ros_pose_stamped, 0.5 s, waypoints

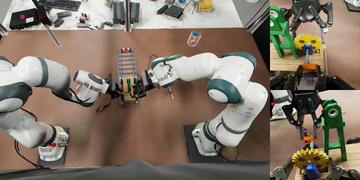R 287 -19 96, -17 84 -52, 98 7 -20, 75. L 276 61 107, -2 -69 -73, -99 -7 10, 33. Camera -154 -9 1117, 41 -2 -91, -3 -100 2
right_pose: {position: {x: 0.2873, y: -0.0192, z: 0.0964}, orientation: {x: -0.629, y: -0.605, z: -0.263, w: 0.411}}
right_gripper: {position: 0.0752}
left_pose: {position: {x: 0.2759, y: 0.0610, z: 0.1072}, orientation: {x: 0.691, y: -0.621, z: 0.237, w: 0.283}}
left_gripper: {position: 0.0331}

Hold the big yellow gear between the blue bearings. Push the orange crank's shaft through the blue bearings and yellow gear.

right_pose: {position: {x: 0.2876, y: -0.0192, z: 0.0958}, orientation: {x: -0.629, y: -0.605, z: -0.263, w: 0.411}}
right_gripper: {position: 0.0359}
left_pose: {position: {x: 0.2770, y: 0.0421, z: 0.1073}, orientation: {x: 0.692, y: -0.621, z: 0.237, w: 0.282}}
left_gripper: {position: 0.0000}
